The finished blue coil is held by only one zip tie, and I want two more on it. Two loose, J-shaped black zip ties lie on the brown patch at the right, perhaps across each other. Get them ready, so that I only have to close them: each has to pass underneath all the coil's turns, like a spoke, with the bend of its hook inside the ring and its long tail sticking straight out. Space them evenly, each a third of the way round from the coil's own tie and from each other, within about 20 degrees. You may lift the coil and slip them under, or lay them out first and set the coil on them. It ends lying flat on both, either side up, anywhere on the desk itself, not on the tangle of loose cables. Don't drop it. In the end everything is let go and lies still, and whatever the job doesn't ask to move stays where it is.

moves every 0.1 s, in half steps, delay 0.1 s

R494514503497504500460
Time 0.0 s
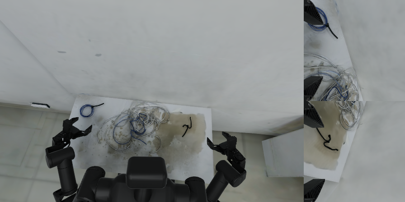C566 R607779316473558577594499534108e572771208 L393779335537557573588503453108e400764216

R489528503493506499460
R472558508486510497460
R462582513482516496460e487498482
R443606514477520497460e486500489
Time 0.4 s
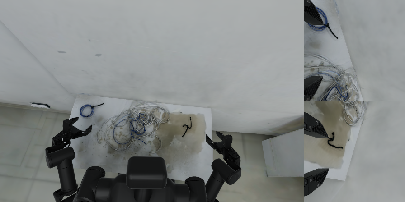C566 R606788317481564574596498526067e570772207 L393779335537557573588503453108e400764216

R439620513472522497466
R435614517473520499479
R438606520475518500492
R446592520479516501500
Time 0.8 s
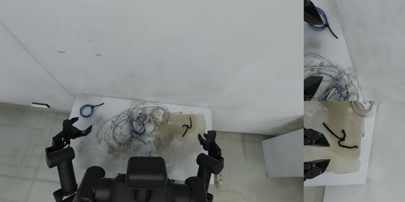C566 R596811319496578563600498509030e565773209 L393779335537557573588503453108e400764216

R453578518483516503500
R463562514486512503500e480508537
R469550511489510503500e489506531
R486532508492506500500
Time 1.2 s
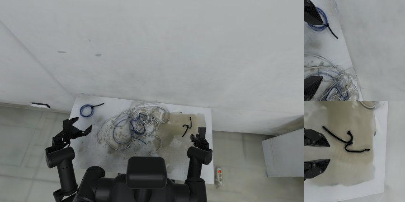C566 R589827322501585553600499498030e559776218 L393779335537557573588503453108e400764216

R484522507496504501500
R493510504
R494504503
R499498501
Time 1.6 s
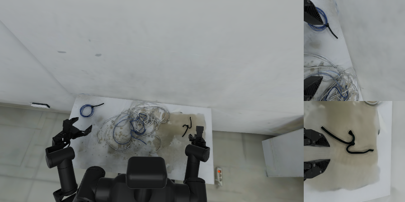C566 R587830323503587550600500495030e558776221 L393779335537557573588503453108e400764216

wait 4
R500500514
R500500528
R501500558
R504498581500502500500
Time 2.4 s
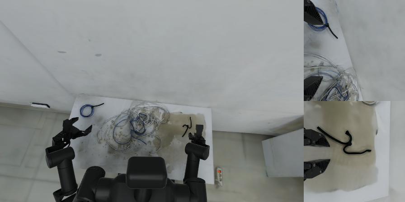C566 R587831327503587550600500495030e558776225 L393779335537557573588503453108e400764216

R504494589
R501494586501502501500
R500496571
R498496558500502500500
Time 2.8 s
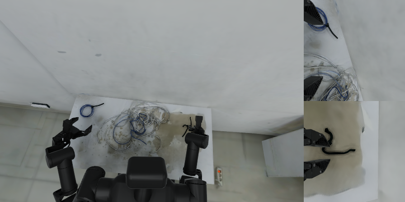C566 R587831342503587550600500494030e558775240 L393779335537557573588503453108e400764216

R500498540
R497496528e516492518
R499498513e517496506
R508498503
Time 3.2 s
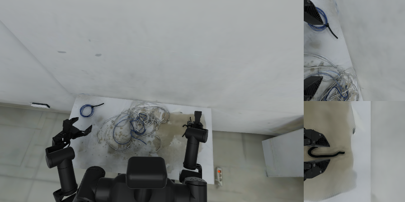C566 R586830350503587550600500493030e559773247 L393779335537557573588503453108e400764216

hold
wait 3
R501504501
R501506501
R501508501
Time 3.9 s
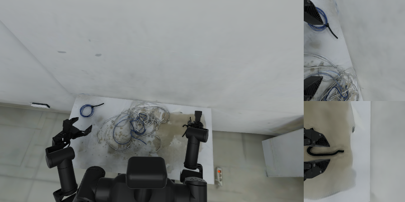C566 R587831350504587549600500493030e560773247 L393779335537557573588503453108e400764216

R500510503
R500510503
R499510504
R500508503e511500497
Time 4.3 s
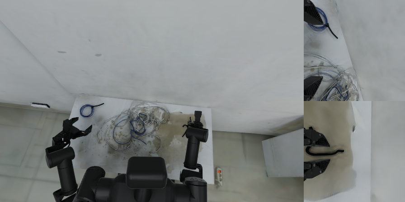C566 R588833351504587549600499493030e560773247 L393779335537557573588503453108e400764216

R499508501501502501500e514500494
R507508499
R503510500
R503510503
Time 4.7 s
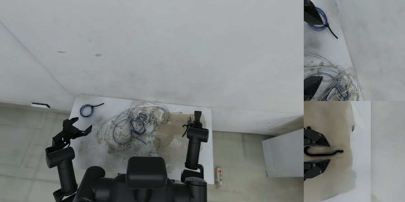C566 R587834352504586550600500492030e561773247 L393779335537557573588503453108e400764216

R501510501
R500508503
R500510503e514498500
R499510504e517498500
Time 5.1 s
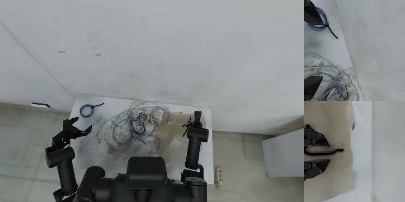C566 R587836352504587550600500492030e562773247 L393779335537557573588503453108e400764216

R507508501
R500508500
R500508500
R500508500
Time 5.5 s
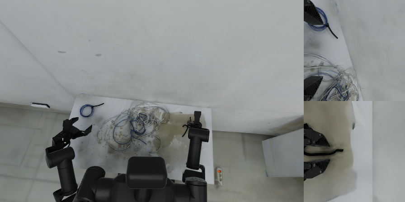C566 R588838353504587550600500492030e564772247 L393779335537557573588503453108e400764216

R499510499e516498496
R499508499e518498496
R507508496
R500510497
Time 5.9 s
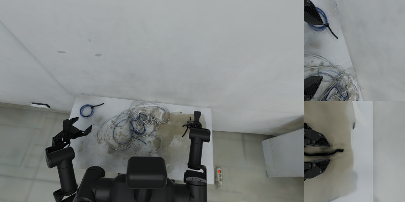C566 R588839353504586550600500492030e565772246 L393779335537557573588503453108e400764216

R500510497
R499510499
R499510499e516498496
R500500500
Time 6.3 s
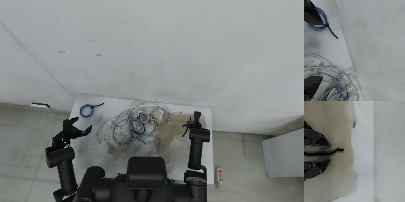C566 R588840353504586551600500492030e566772246 L393779335537557573588503453108e400764216

R500500500500500500500
hold
R496502501
hold
